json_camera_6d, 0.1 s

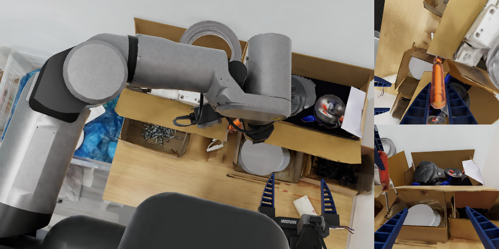R 235 125 995, 9 -89 44, 99 11 2, 102. L 124 -12 962, 0 19 98, -24 -95 19, 23. Camera 1146, 0 -20 -98
{"right": {"position": [0.235, 0.125, 0.995], "rotation": [0.071, -0.436, -0.897, 0.993, 0.112, 0.025], "gripper": 0.102}, "left": {"position": [0.124, -0.012, 0.962], "rotation": [-0.970, 0.239, -0.048, -0.244, -0.951, 0.188], "gripper": 0.023}}

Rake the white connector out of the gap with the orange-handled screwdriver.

{"right": {"position": [0.235, 0.125, 0.995], "rotation": [0.071, -0.436, -0.897, 0.993, 0.112, 0.025], "gripper": 0.102}, "left": {"position": [0.125, -0.004, 0.959], "rotation": [-0.974, 0.226, -0.030, -0.227, -0.956, 0.184], "gripper": 0.000}}
